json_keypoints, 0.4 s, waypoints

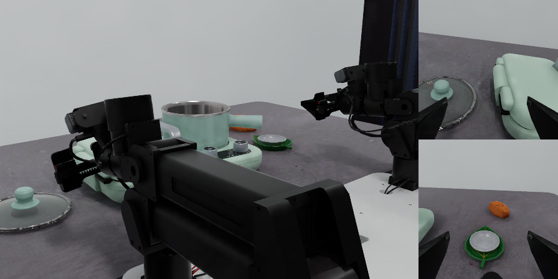R 243 -302 148, 99 -1 -11, 0 -100 5, 88. L 240 284 130, 98 -9 -20, -6 -99 15, 88. Camera -440 593 361, 75 -61 -27, -63 -78 0
{"right": {"points": [124.1, -301.0, 161.4, 243.6, -248.3, 145.6, 243.2, -356.0, 150.9]}, "left": {"points": [122.9, 294.9, 154.2, 236.7, 230.7, 138.6, 243.3, 337.0, 122.0]}}

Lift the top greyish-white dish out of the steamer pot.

{"right": {"points": [140.1, -280.7, 183.1, 253.7, -223.2, 150.2, 259.4, -330.5, 159.0]}, "left": {"points": [122.1, 274.5, 168.7, 231.4, 202.2, 157.2, 247.2, 308.2, 146.0]}}
